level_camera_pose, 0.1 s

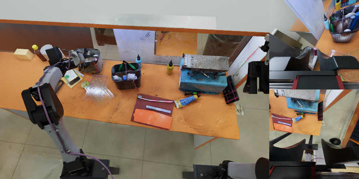R 377 535 261, 2 88 47, 100 -1 -4, 62. L -299 705 566, 87 19 46, 33 48 -81, 30. Camera 854, -8 89 46, 100 8 0
R594634315502588547600499496062 L425676392587519546533548419030

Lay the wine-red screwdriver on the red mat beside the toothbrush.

R594634315502588547600499496061 L428680393586521546534545417031
